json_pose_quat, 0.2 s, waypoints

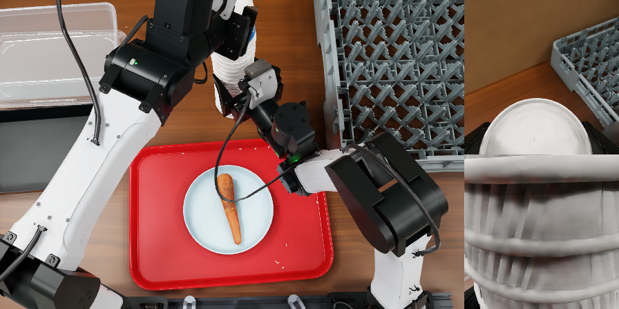R 446 16 165, 85 52 -2, 52 -85 0, 78. L 449 16 356, 75 -42 -51, -49 -87 0, 59. Camera 36 30 910, 31 -1 -95, -2 -100 0
{"right": {"position": [0.446, 0.016, 0.165], "rotation": [0.191, -0.686, -0.192, -0.675], "gripper": 0.078}, "left": {"position": [0.449, 0.016, 0.356], "rotation": [0.124, 0.839, -0.219, 0.482], "gripper": 0.059}}

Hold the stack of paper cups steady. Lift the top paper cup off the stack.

{"right": {"gripper": 0.077}, "left": {"position": [0.450, 0.015, 0.408], "rotation": [0.127, 0.836, -0.221, 0.485], "gripper": 0.058}}
